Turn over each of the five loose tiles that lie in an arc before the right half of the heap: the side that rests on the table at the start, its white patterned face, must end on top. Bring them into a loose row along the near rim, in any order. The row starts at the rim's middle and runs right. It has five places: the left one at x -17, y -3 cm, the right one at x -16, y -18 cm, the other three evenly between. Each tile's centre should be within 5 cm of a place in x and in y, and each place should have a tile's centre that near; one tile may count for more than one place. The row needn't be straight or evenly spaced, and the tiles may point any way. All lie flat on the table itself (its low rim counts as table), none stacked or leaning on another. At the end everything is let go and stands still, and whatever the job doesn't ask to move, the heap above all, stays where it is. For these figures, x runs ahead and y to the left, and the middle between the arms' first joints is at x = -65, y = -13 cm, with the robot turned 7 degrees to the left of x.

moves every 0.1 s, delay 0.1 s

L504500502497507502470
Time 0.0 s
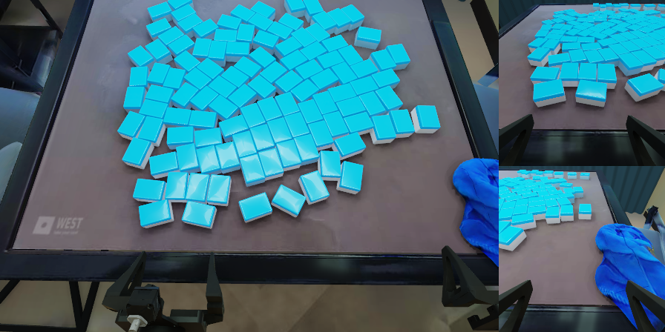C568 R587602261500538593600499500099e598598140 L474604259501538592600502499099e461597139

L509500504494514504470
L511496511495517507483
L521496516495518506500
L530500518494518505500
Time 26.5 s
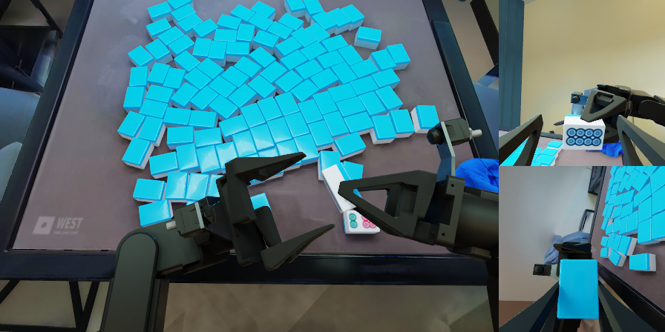C568 R527572274406517531523595519035e591590187 L520565273583450525530502405079e456584193

R503488495491507516490 L513502499498502500500
R503492497493507513490 L517502501e504497507
R504495498494506510490e499504490 L520501502499502499500e506496509
R504496498496503507490e507502494 L516502500499503499500
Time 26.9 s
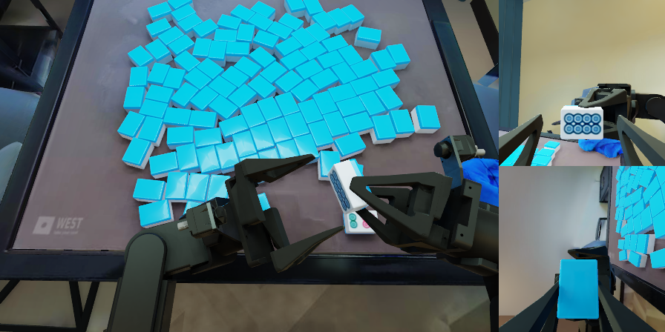C568 R528568274409502541503600502035e584593182 L523566272583450524528501404079e457584193

R504500496 L511500504
R503500497 L513501503
R501500497 L514502502
R501500497e512499499 L514501502
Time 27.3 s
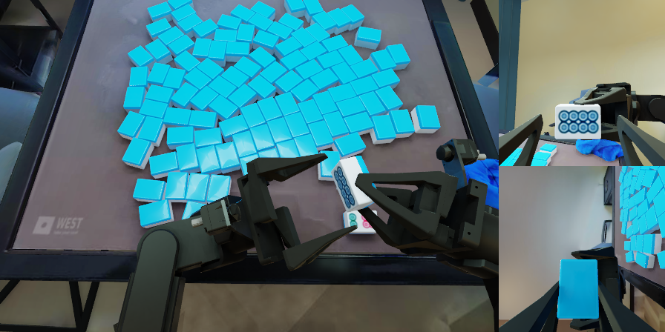C568 R529567274409500542499600500035e586593181 L526566273583450523527501404079e458583195

R501501497e514499499 L513501503
R503503497 L513501503
L510501502
L507501501
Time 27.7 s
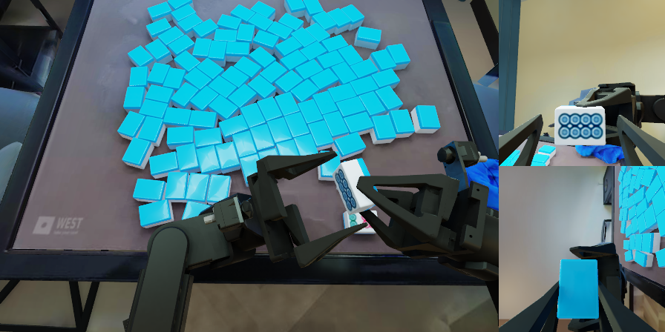C568 R529568273409500542500600500035e588593181 L529566274583449523527501404079e460583196

L506501501
L506501501
L506501501
L504500500
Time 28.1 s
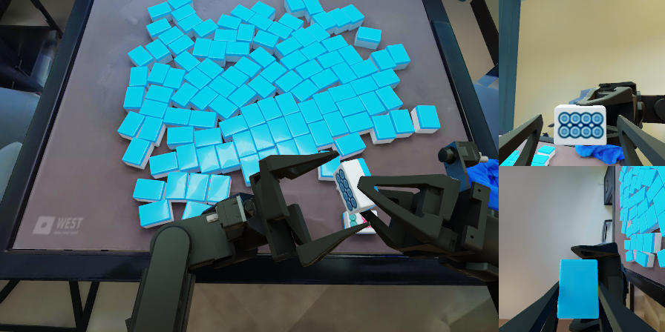C568 R529567273409499542499600500035e588593181 L529566274583449523527501404079e460583196

L502500500
hold
hold
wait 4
L500500500500500500461
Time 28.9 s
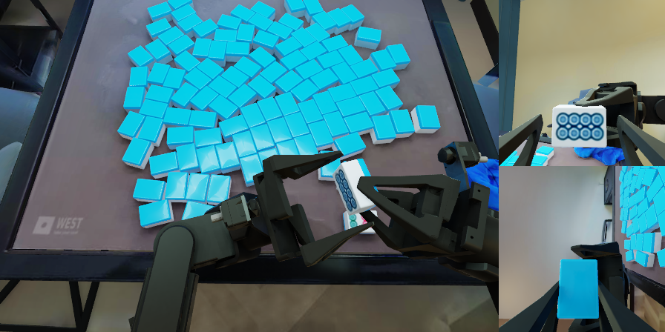C568 R529567273409499542499600500035e589593181 L530566274583449523527500404079e461583196

L500500500500500500461
L500500500500500500476
L500500500500500500491
L500500500500500500492
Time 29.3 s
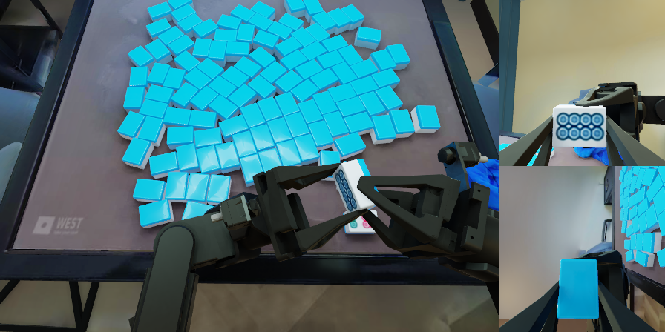C568 R529567273409499542499600500035e589593181 L530566274583449523527500404050e461583196

L500500500500500500492
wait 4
R500500500500500500540
R500500500500500500540
R500500500500500500535
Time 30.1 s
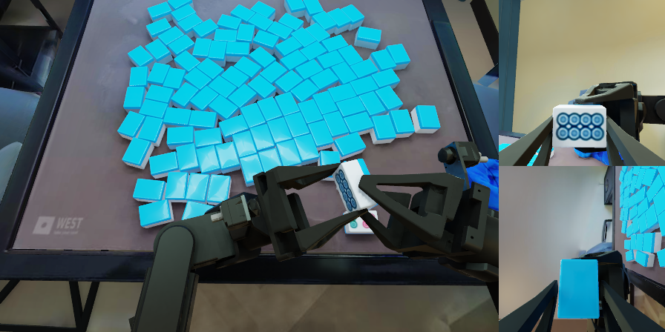C568 R529567273409499542499600500055e589593181 L530566274583449523527500404050e461583196

R500500500500500500514
hold
hold
hold
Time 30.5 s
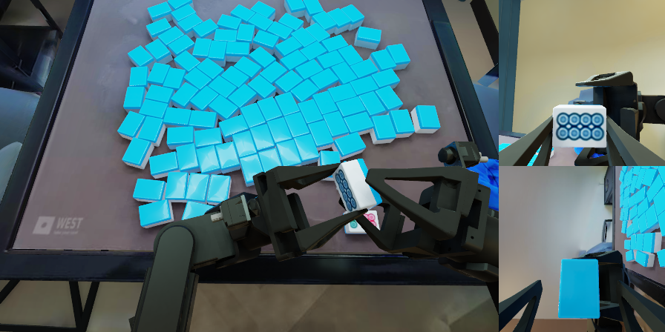C568 R529567273409499542499600500078e589593181 L530566274583449523527500404050e461583196

hold
R509500503 L501500500499501506490
R519501505 L501501500499502511490
R526502509506503498500 L497498500500502514490
R528501511511505497500 L495496501500502518490
R521505510513505496500 L492501502501501519490
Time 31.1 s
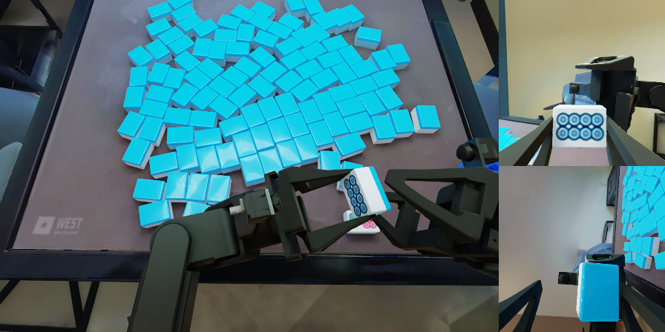C568 R534566273409497541500600508079e593592181 L534569273592467521522500402050e460582197

R518506510516506496500 L491510502500500519490
R516509509516506496500 L494517500498501520490e479489506
R516514508514507495500 L498514499499502519490e480486509
R519515509514507495500 L501519498500504522490
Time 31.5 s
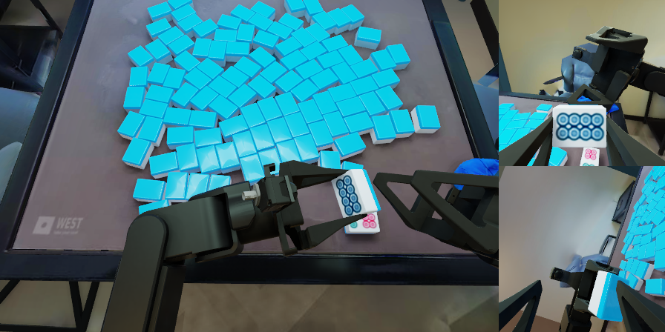C568 R538563275411489544505594533079e595592180 L533573274597490520521502402050e456580198

R519513509515506495500 L502518499499503519490
R520514511515506495500 L503521499499503519490
R521511512515506496500 L501523500499503519490
R522511514515506495500 L500524500498503520490
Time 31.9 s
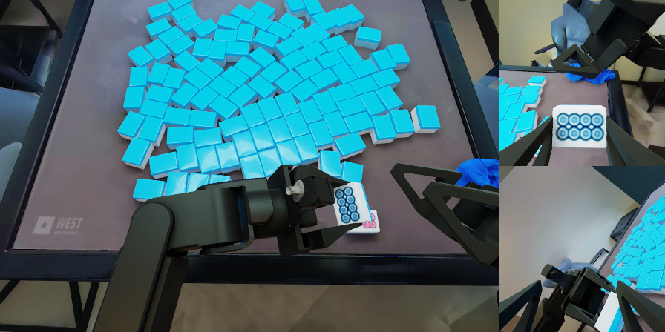C568 R545565276414480547514579559079e598592179 L536584273596524514513505401050e454575203

R522507515516506495500 L500525502498502520490
R521506515516507496500 L501525501498502519490
R520507514515507496500 L502525500497502519490
R519507513515506496500 L505521499497502519490
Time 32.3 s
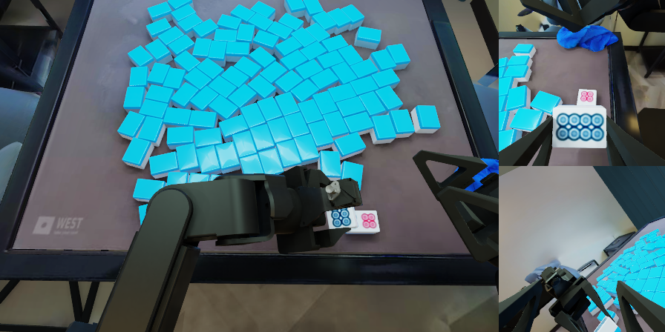C568 R551566278416472546523558578079e601590183 L535595273584552510509506401050e454571208

R519505513516506496500 L507519499497503518490
R518504514515506497500 L506515499497504518490e510487516
R516504513515506497500 L503514500497503519490
R512503511513506498500 L501516501498502517490
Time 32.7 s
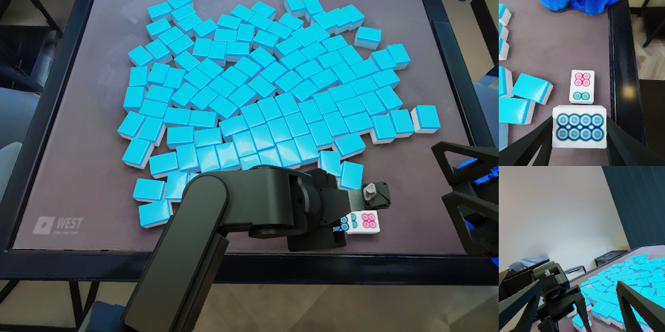C568 R555567279416466543531536588079e602588187 L537602272569572505504503400050e458568213

R507498510511505502500 L503517500498502513490
R503497507509504502500e496496509 L501519499498502511490
R504495508505503503500e508495506 L500514500498501508490
R501502502505501496500 L499510500499500504490
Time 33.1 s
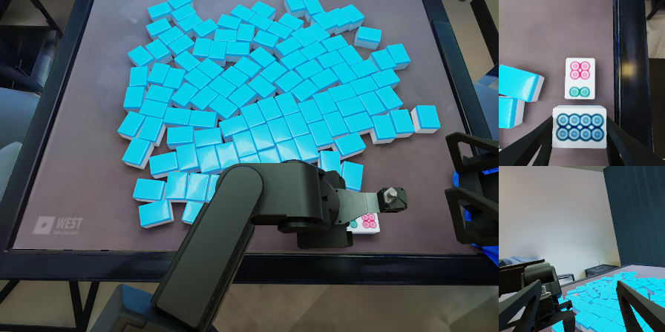C568 R558567281420458542538518591079e597587191 L538609272552585501500501400050e463564217

R501499503507501497500 L499509501
R501493503507501499500e515493505 L499509500
R502490505507502499500e520492504 L499509499
R499497500507500495500 L500509499
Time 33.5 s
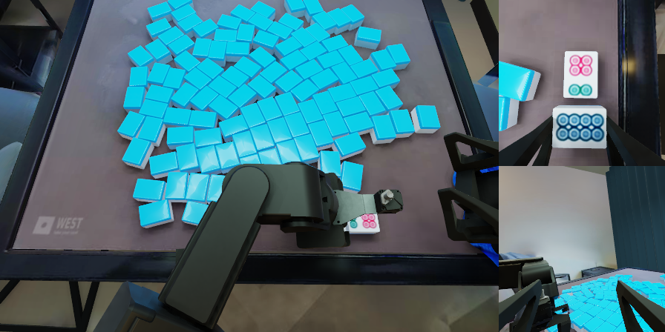C568 R559568282420456541541511591079e601585192 L537612273550587501500501400050e464564218

R497499501506501496500 L500509499
R497496501505500498500 L500507499
R499497501503500498500e510495503 L499504499
R500498503e509495503 L500502499
